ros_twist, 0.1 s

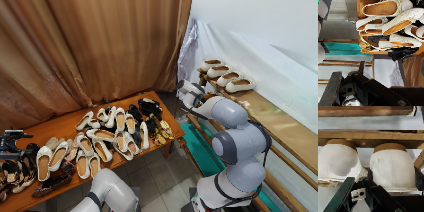R 625 -321 354, 25 -70 -67, 91 41 -9, 63. L 174 693 465, 36 -61 -71, 86 51 0, 88. Camera -129 70 1092, 68 -2 -73, 0 -100 3

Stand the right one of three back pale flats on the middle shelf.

right_twist: {linear: {x: 0.000, y: 0.000, z: 0.000}, angular: {x: -0.02, y: -0.01, z: 0.02}}
right_gripper: {position: 0.024}
left_twist: {linear: {x: 0.000, y: 0.000, z: 0.000}, angular: {x: 0.00, y: 0.00, z: 0.00}}
left_gripper: {position: 0.088}
